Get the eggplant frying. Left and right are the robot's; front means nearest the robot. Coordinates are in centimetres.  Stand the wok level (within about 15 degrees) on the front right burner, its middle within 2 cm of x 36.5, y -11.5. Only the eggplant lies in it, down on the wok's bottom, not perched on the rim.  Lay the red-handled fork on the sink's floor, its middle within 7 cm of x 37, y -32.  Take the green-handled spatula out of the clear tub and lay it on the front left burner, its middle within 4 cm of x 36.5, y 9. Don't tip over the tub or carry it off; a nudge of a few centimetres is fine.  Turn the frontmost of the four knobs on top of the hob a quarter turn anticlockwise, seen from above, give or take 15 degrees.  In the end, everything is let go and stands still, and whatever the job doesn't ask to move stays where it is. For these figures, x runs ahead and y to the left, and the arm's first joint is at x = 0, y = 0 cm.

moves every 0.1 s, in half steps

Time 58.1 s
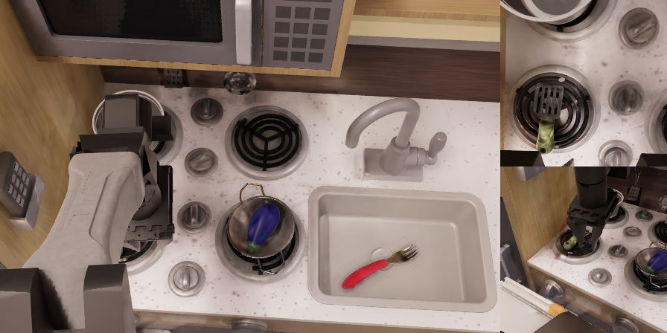C562 R467705328501599516600498504030

R534494457473494499500
R529492470479494500500
R528494476482496500500
R531494480484498501500
R532496483485500499500
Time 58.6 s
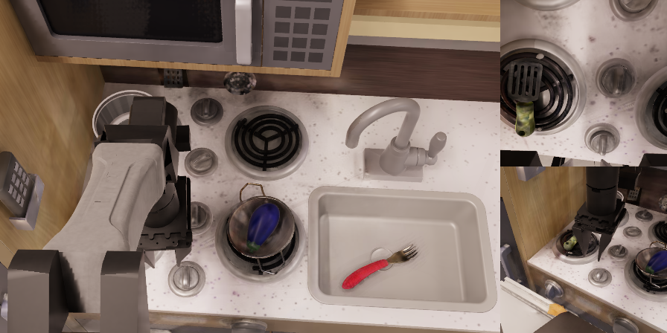C562 R472705324501600505600499506031

R526494484488500498500
R523492487489500499500
R523494492492500498495
R527494496494502499495
R525496500
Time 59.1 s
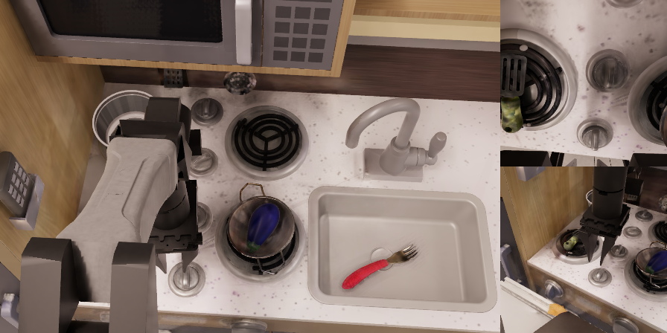C562 R475706322501600499600499505024

R519494499
R513492500
R509492500
R509492500
R509492500
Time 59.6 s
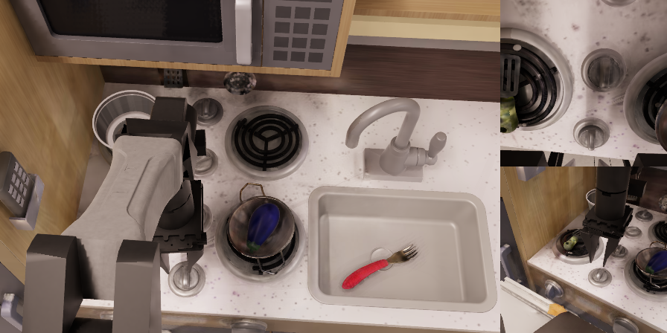C562 R476706322501600498600499505026

R509494500
R507496499
R504498497
hold
hold
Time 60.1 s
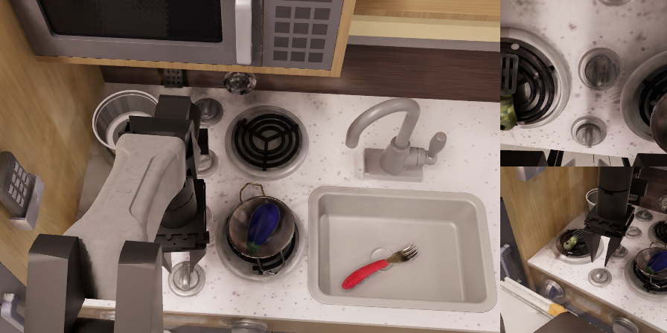C562 R477705322501600497600499505026

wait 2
R501514507503500499500
R502528513505500498500
R503540511
R504546505
R504544497
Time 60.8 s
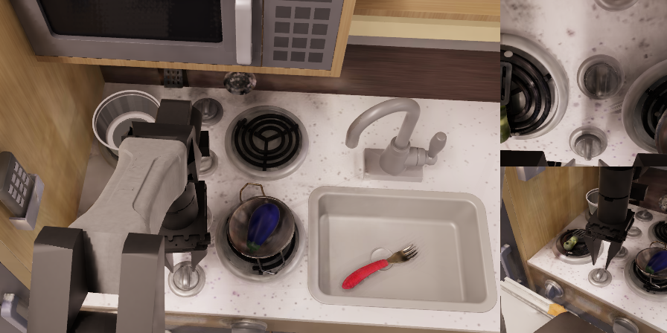C562 R477710323501600499600499505026

R504532497
R504526497500500500500
R504524493
R502526488496502500500
R500522487
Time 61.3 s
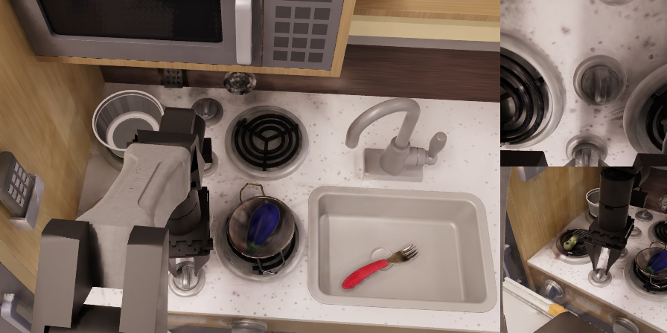C562 R478713323501600499600499504026

R500516491496500500474
R499510493498500499474
R499508493500500500487
R501508494500500500492
R501508494500500500492
R501508494500500500492
R501502494500484500492
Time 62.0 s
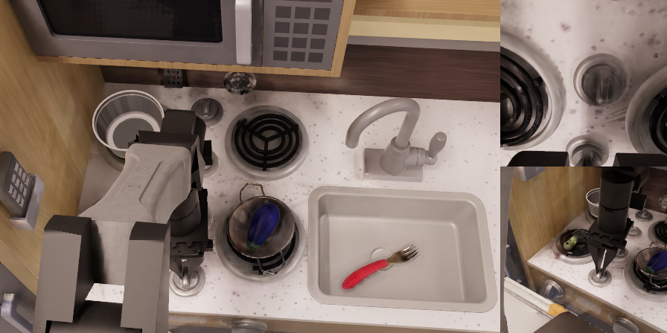C562 R478714323500600498600500505007

R501498494500468500492
R501498494501424498492
R503498495499386497492
R506498494500356496493
R506498494499344497493
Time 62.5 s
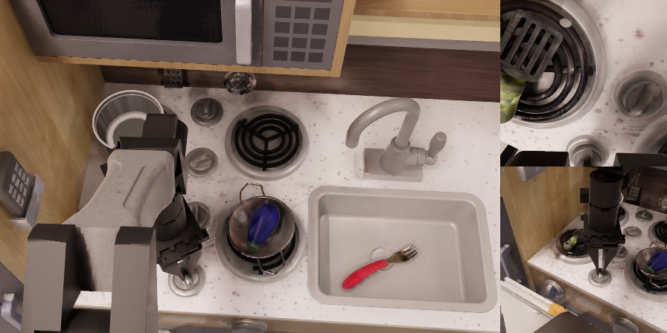C562 R477714322500600499583500555007

R506498494499338497493
R507498495499336497493
R506498497497354496493
R506498497497372496493
R504498497497414496493
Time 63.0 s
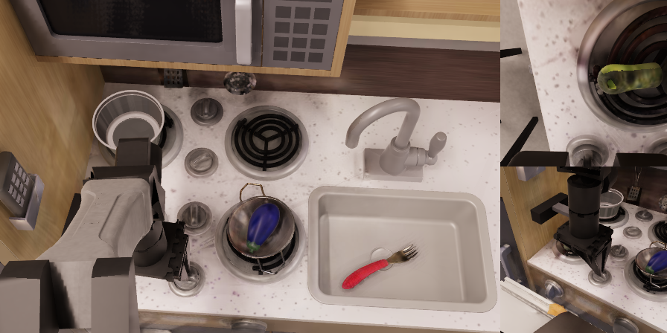C562 R477714322500600501510499600007

R504498497497448496493
R504498497497472496493
R504498497499486497493
R504498497499492497493
R504498497
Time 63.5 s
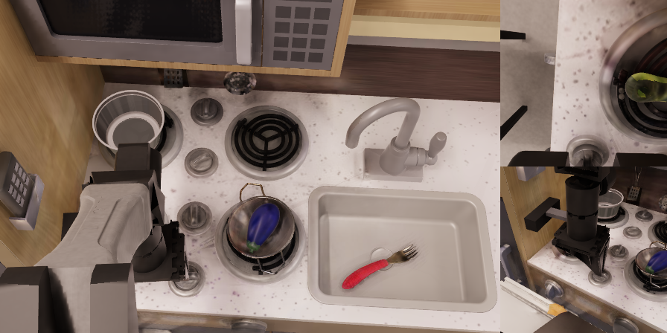C562 R477714322499600500494500600007

R504498497
R504498497
R504498497501498498519
R504498497501498498519
R504498497501498498517
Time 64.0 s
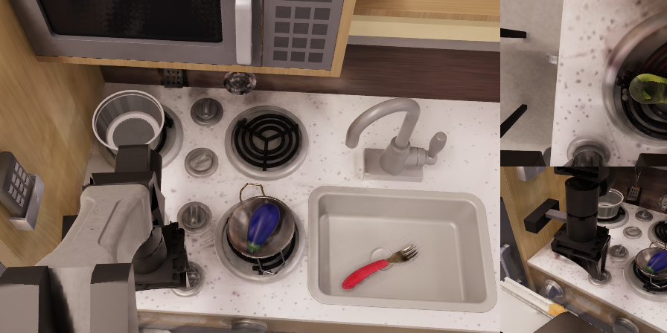C562 R477714321500600499492501600027

R502496501
R501494503
R500494504
R500494504
R503476495498500499500
R505456487494498499500
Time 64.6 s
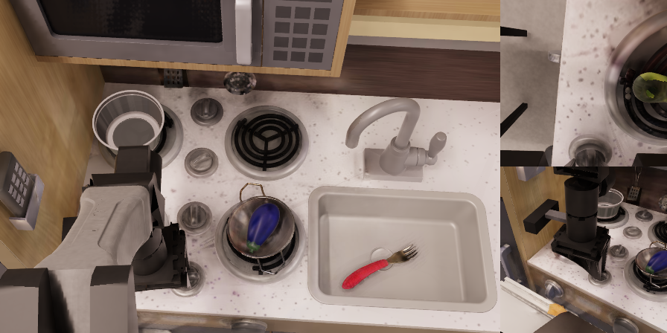C562 R477714321500600499492501600025

R515436490495500502510
R524424497496500503510
R527434505501502503510
R521452507501502503500
R507476499
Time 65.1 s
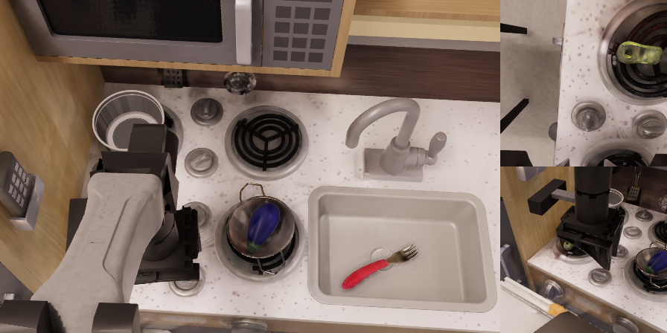C562 R482702322500600501494499600039

R499488497
R495494497
R496494500
R495494504
R495494504
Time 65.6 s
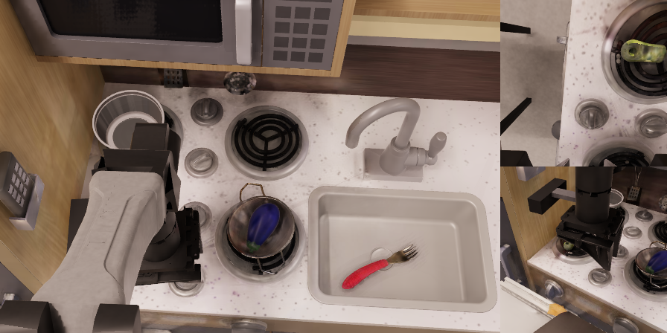C562 R483701321500600499494501600039

R495494504
R496498503
hold
hold
hold
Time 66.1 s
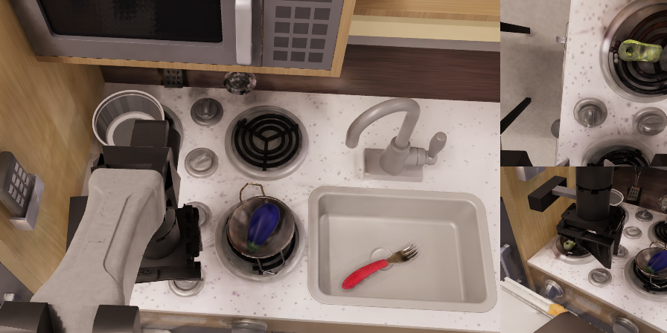C562 R483700321500600499493501600039

hold
hold
hold
hold
hold
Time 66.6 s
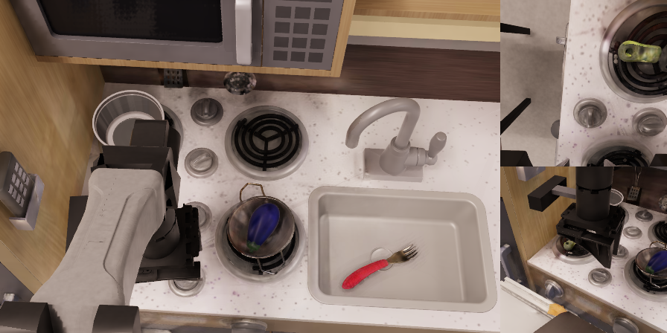C562 R483700321500600499493501600039

hold
hold
hold
hold
hold
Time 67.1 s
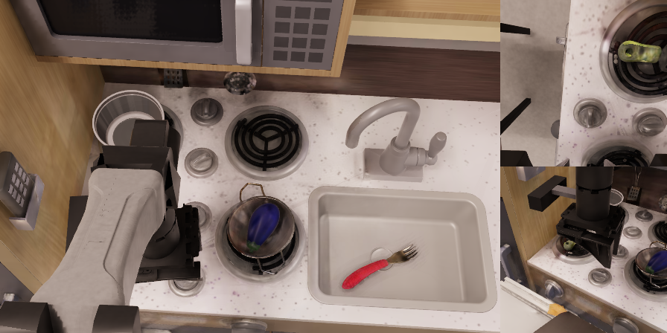C562 R483700321500600499493501600039

done
